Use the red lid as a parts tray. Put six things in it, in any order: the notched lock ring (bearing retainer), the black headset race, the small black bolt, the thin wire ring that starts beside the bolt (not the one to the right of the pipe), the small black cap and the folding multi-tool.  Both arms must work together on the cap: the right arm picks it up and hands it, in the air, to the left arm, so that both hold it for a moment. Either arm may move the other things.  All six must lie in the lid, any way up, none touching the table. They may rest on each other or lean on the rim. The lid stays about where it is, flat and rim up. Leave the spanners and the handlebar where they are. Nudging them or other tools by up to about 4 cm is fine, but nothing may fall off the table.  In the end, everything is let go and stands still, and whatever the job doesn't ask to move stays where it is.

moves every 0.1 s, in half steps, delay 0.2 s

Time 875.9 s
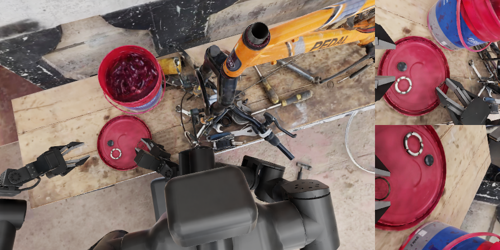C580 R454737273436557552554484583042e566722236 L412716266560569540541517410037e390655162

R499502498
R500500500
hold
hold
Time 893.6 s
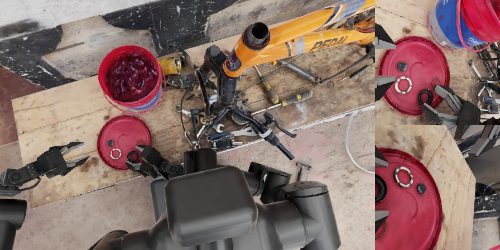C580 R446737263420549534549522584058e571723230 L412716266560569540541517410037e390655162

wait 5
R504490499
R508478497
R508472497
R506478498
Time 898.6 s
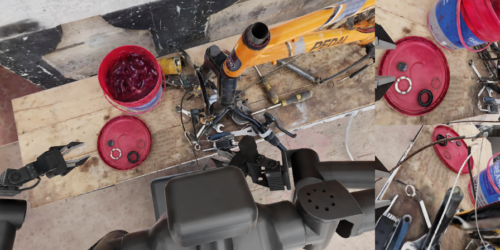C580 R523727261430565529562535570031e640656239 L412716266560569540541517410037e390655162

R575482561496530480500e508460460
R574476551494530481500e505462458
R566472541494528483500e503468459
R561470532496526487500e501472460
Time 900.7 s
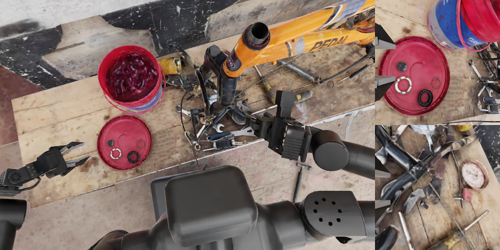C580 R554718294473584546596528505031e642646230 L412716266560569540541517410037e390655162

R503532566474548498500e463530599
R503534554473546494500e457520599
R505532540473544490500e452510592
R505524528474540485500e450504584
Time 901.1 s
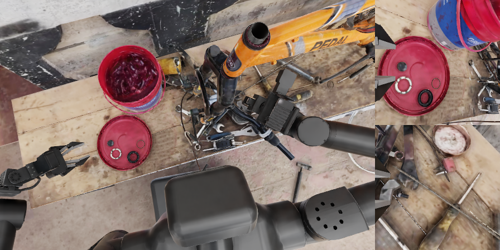C580 R556725310490592537588526460031e636654252 L412716266560569540541517410037e390655162

R503518516474534485500e452498571
R503512509479528488500e458494556
R504506505486520490500e467492540
R501502502493512492500e478496524
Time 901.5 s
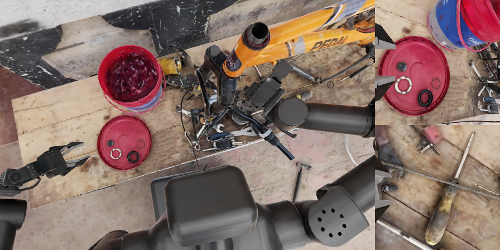C580 R557730314507598518574507433031e627655268 L412716266560569540541517410037e390655162

R501500502497504497500e489498512
hold
hold
hold
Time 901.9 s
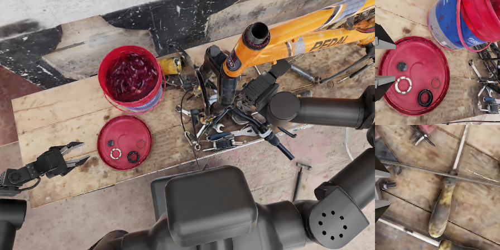C580 R558731315512599511569500427031e623654272 L412716266560569540541517410037e390655162

hold
R501522502e495508504
R499560503e487522511
R499572496e484526514
R500542494e490516508
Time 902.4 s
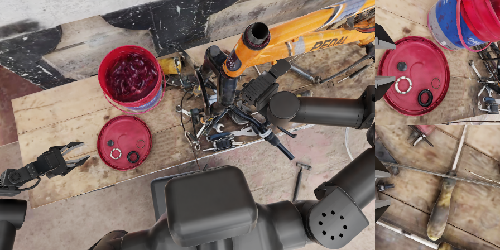C580 R558734316512599512569501427031e622655273 L412716266560569540541517410037e390655162

R499512498
hold
hold
hold
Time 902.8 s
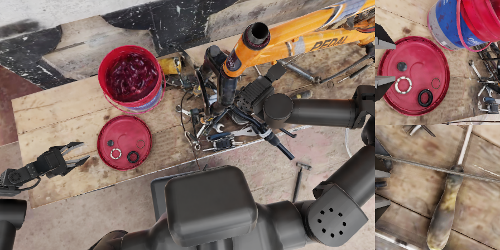C580 R558741315512599511569500427031e621657274 L412716266560569540541517410037e390655162

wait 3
R500500500502500499487
R500502500502500499487
R501506496498500501491
R501506496
R499506498
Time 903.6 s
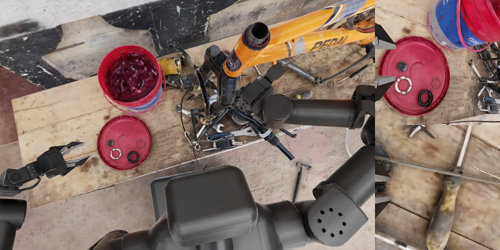C580 R558741315512598512569501427019e621658274 L412716266560569540541517410037e390655162

R499506498
R499504498500500500482
R499502498500500500482
R499502498500500500487
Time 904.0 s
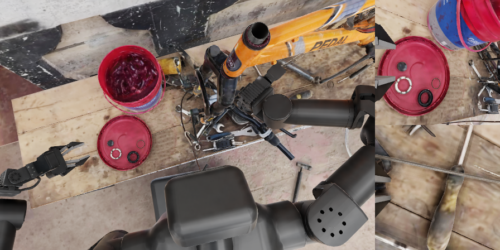C580 R558742315512599512568500427016e621658274 L412716266560569540541517410037e390655162

R499502498500498500487
R499502498500498500487
R501490497
R502478499
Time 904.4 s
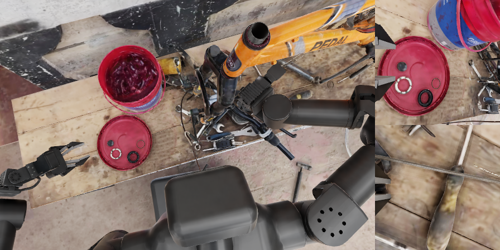C580 R558742315512598512568501427014e620658274 L412716266560569540541517410037e390655162

R503470501
R500474500
R499474498
R499472498
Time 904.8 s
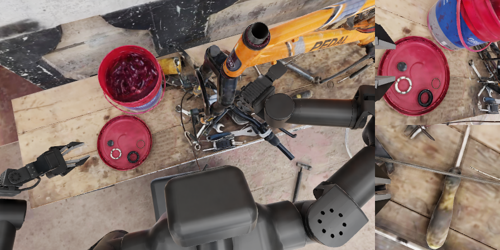C580 R558738315512598512569500427014e621656273 L412716266560569540541517410037e390655162

R500468500
R501472497
R499484498e501484502
R499494498e499488503
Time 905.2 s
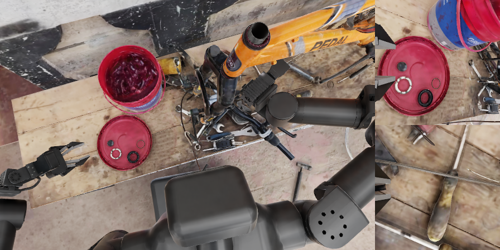C580 R558733315512598512569500427014e622655273 L412716266560569540541517410037e390655162

hold
hold
hold
hold
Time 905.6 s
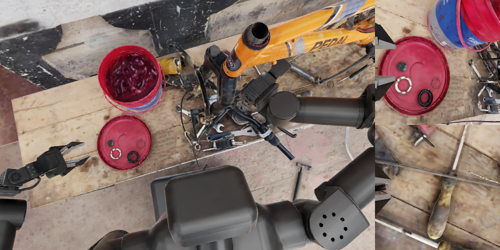C580 R558731315512598512569501427014e623653273 L412716266560569540541517410037e390655162

R497500497e501500497
R491494492502492506490e511502488
R480486485504482511490e523502473
R477476480508474516490e533502460
R470468472511468522490e541502446
R468458460514464523490e544498437
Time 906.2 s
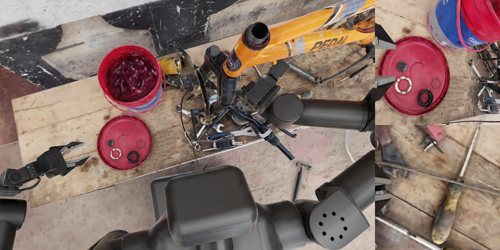C580 R554729313505599515575506434014e625653269 L412716266560569540541517410037e390655162

R470452449516460522490e546494428
R472446440517456520490e544492422
R477446430516456516490e539488420
R481450422517456513490e534482417
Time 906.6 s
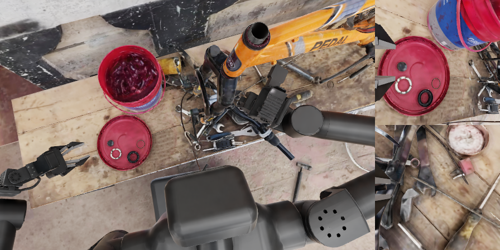C580 R547720304483596524588525460014e634652257 L412716266560569540541517410037e390655162

R487458416516458510490e528478419
R493466414514460504490e521476424
R496474419511464501490e516476434
R501484428508470499490e511476444
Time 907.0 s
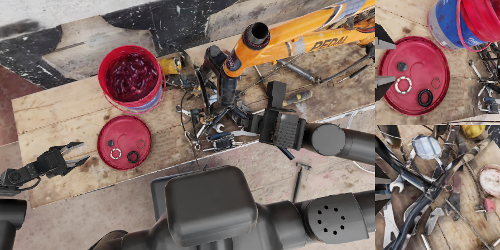C580 R542711287467591526593536494014e640649241 L412716266560569540541517410037e390655162

R503490446506478498490e506482456
R504496467503488497490e503488476
R503498489e501494489
R503502497
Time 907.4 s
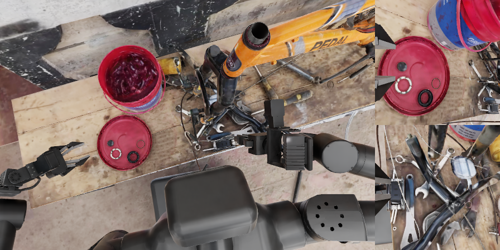C580 R542707274462589524592536515014e642645231 L412716266560569540541517410037e390655162

hold
hold
hold
R497502499500498500490e499500503
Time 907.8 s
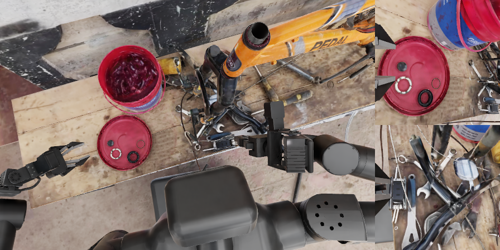C580 R542707273462589524592535516014e642645230 L412716266560569540541517410037e390655162

R489508499503494501490e498504513
R475516500506488504490e496510527
R463526496507482508490e494516540
R450532489508478510490e491524549
R440534478506474513490e487532557
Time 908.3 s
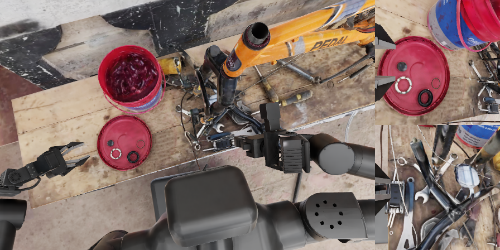C580 R540709273460588525591536521014e642645233 L412716266560569540541517410037e390655162

R428534467506470517490e483540558
R423530458507470521490e480548555
R419524447508470523490e477554550
R419520434506468525490e474560542
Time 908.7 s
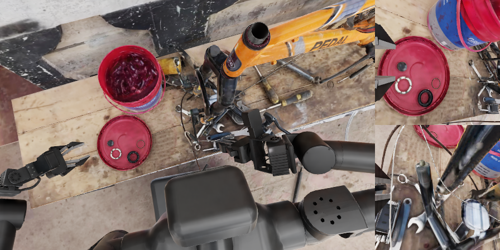C580 R527715270447582523581542541014e640652243 L412716266560569540541517410037e390655162

R419510428503470528490e473562534
R427504427502474527490e473562528
R437496430502476525490e475556519
R448492439501482521490e479548513
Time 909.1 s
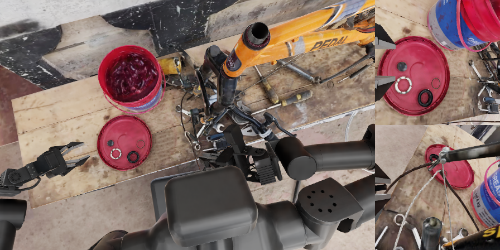C580 R509718257426566513558552562014e634664252 L412716266560569540541517410037e390655162

R464492455501488516490e484536508
R477494470499492511490e491522503
R492500488e496510501
hold
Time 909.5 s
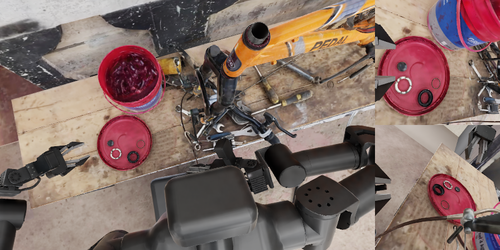C580 R499716247417555505542558570014e630673255 L412716266560569540541517410037e390655162

hold
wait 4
R496502501502498499490e495506504
R487510504506496500490e486520509
R473522507515494499490e473540515
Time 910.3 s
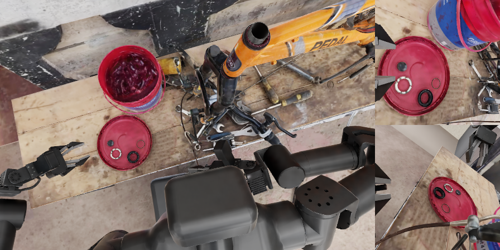C580 R499716246416554504541558570014e629674255 L412716266560569540541517410037e390655162

R458532512522494501490e459560518
R441536518526494502490e446576514
R428538524530496501490e430590506
R414532533531502504490e418598494
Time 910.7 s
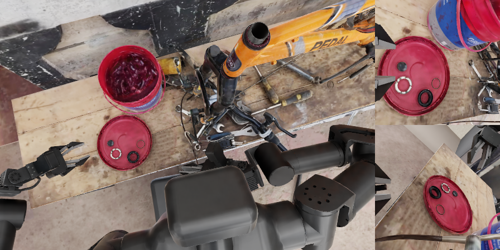C580 R492721248416553507538549579014e623683257 L412716266560569540541517410037e390655162

R404528542531510504490e408602478
R401524550528518503490e397600463
R402516560526524502490e392594447
R412516565521530499490e390582435
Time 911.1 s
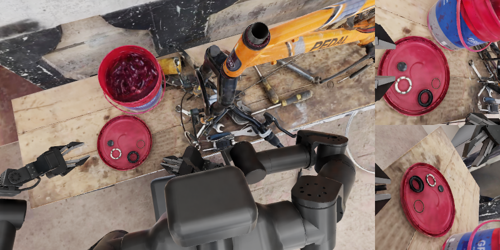C580 R474728257416548524541528587014e606702255 L412716266560569540541517410037e390655162

R425516567516534497490e391568425
R443520563510536492490e396552421
R461522559503536491490e403538423
R474524549501534489490e415524429
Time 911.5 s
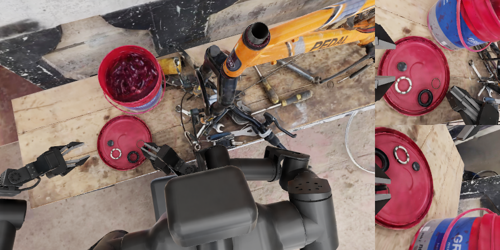C580 R458732272425544549559513579014e584718243 L412716266560569540541517410037e390655162

R487524538499528490490e430514441
R493522523495520491490e449506456
R499516515496514495490e470502472
R500506506e487500487
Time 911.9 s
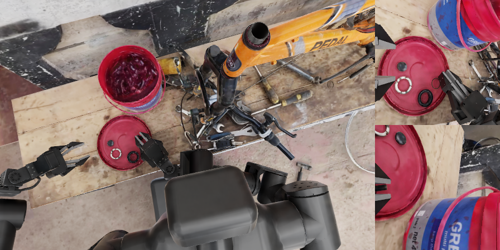C580 R453736281441548565576506565014e568723230 L412716266560569540541517410037e390655162

hold
hold
hold
hold
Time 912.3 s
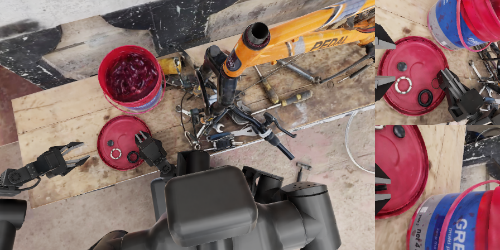C580 R453738282444550566578506562014e565723227 L412716266560569540541517410037e390655162

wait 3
R500500500500500500516
R500500500500500500516
R500500500500500500514
hold
hold
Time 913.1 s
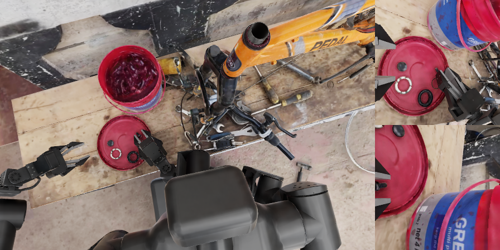C580 R453738282444550567579506561026e565723227 L412716266560569540541517410037e390655162

hold
hold
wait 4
R505490496
R511480494
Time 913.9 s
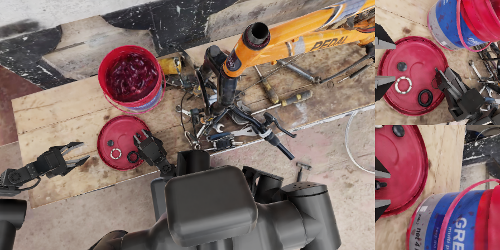C580 R453738282444550567579506561029e565723227 L412716266560569540541517410037e390655162

R510478492500498500527
R510484492499498498527e512498523
R507492496499500498517e510498524
R501496502
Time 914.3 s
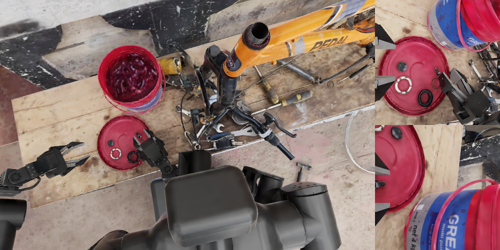C580 R454734282444549567579506562038e565723227 L412716266560569540541517410037e390655162

hold
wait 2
R501502496501496502500e510500505
R502500487499490504500e525498513
R506498475500482506500e544496525
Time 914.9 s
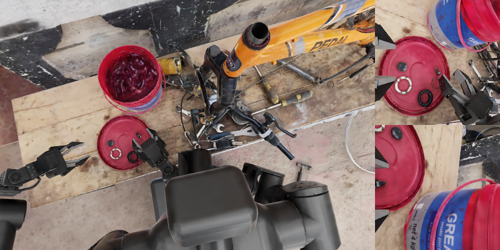C580 R455733281444550566579506562055e567723230 L412716266560569540541517410037e390655162

R511496465499476509500e563490536
R522500453497470509500e581482547
R534500443496464512500e597470552
R549500433491460511500e609458555
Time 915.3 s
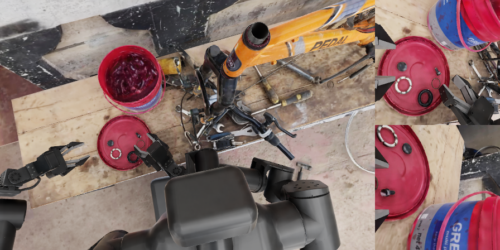C580 R456733275432547557568512572055e577721236 L412716266560569540541517410037e390655162

R565498428486462509500e613444555
R577492428481464506500e614428551
R589486431477466506500e613416543
R594476439475474506500e609404531
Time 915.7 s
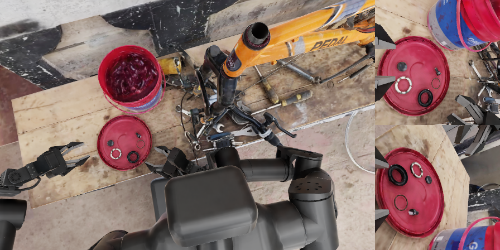C580 R465732262417544534548523585055e596714245 L412716266560569540541517410037e390655162

R594468448472480505500e601398519
R589458458473486507500e591394508
R579450472473494507500e578396495
R567448480475498506500e565404487
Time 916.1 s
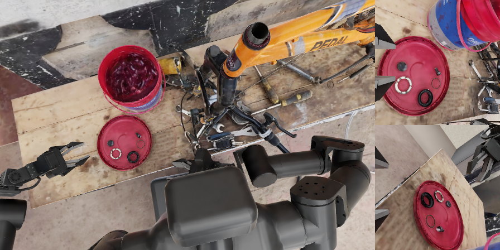C580 R485726247410543505526545585055e619693251 L412716266560569540541517410037e390655162

R554446491479502507500e553416480
R541454497483504506500e539430479
R529464499487504506500e528448482
R517478501493502504500e515468489
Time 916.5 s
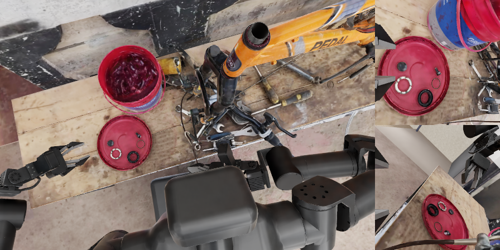C580 R497715243407538497523561576055e632675249 L412716266560569540541517410037e390655162

R506492500e505488496
R500496500
hold
hold
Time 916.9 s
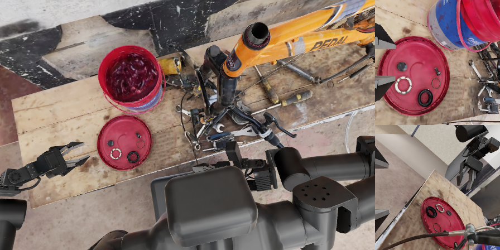C580 R500712243407536497522565573055e635668247 L412716266560569540541517410037e390655162

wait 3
R504502505504500499500e501496497
R513510521515500499500e506486494
R526520542527498499500e511472490
R544532561538494494500e516460484
R559538571547490491500e518452477
